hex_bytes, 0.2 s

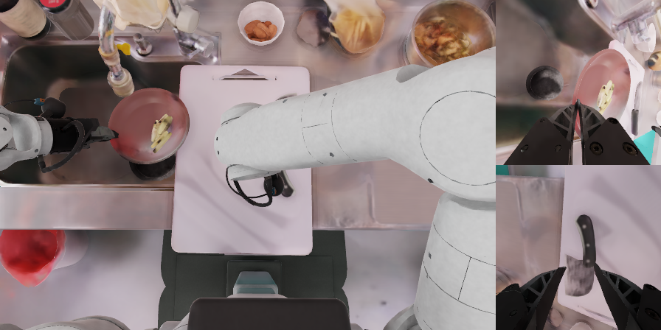R 64 751 179, 26 95 16, -95 28 -11, 50. L -315 789 243, 51 82 26, 80 -56 20, 3. Camera 861, -1 98 21, 100 1 0

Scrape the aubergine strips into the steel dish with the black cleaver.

80080080080080080062473190188F800800800FFF
